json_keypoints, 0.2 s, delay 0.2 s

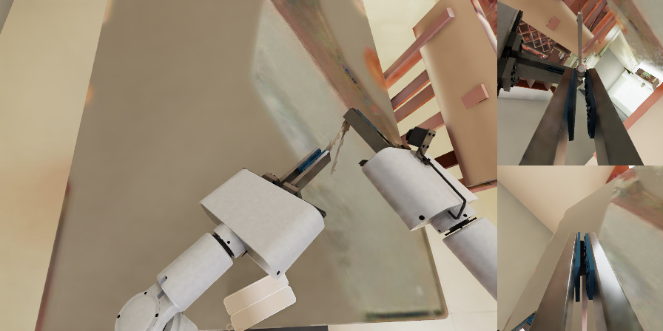R 653 -170 228, 90 37 -24, 18 -80 -58, 3. L 594 -109 208, 64 -76 -11, 58 58 -58, 7. Camera 444 18 580, 36 -4 -93, -4 -100 3
{"right": {"points": [545.6, -214.5, 256.8, 651.2, -160.7, 235.1, 655.3, -179.0, 221.8]}, "left": {"points": [516.8, -18.6, 221.3, 601.9, -101.7, 200.8, 586.4, -117.1, 216.1]}}

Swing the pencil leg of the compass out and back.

{"right": {"points": [545.0, -212.3, 259.0, 650.8, -159.1, 237.3, 654.5, -175.0, 225.7]}, "left": {"points": [515.3, -45.1, 196.0, 599.2, -129.3, 175.6, 585.0, -143.3, 189.8]}}
